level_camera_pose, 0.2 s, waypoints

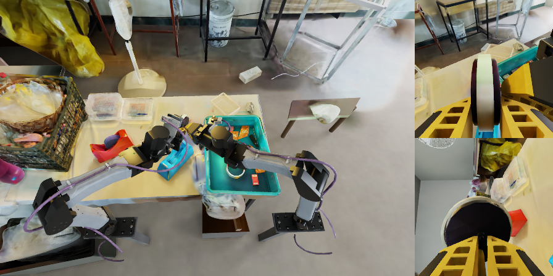R -63 743 477, -76 16 63, 14 99 -8, 5. L -101 732 469, 39 38 84, 89 6 -44, 22. Camera 987, 2 87 50, 100 -2 0
R484686369424516563514599492005 L475683367539538584589506456022

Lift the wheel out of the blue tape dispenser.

R484678370423505564505600497028 L482686362549541576583504444009
